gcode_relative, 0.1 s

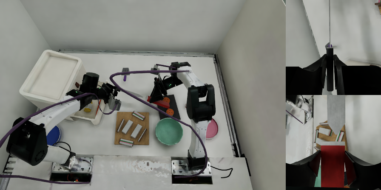R 335 -94 137, -26 88 -39, 75 -7 -66, 50. L 363 96 168, 37 -72 -59, -61 29 -74, 14. Camera -89 -42 963, 47 0 -88, 3 -100 2

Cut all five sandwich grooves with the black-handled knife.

T1 G91 G1 X0.0 Y0.0 Z0.0 A0.0 B0.0 C0.0 S35.3
T2 G91 G1 X0.0 Y0.0 Z0.0 A0.0 B0.0 C0.0 S0.0
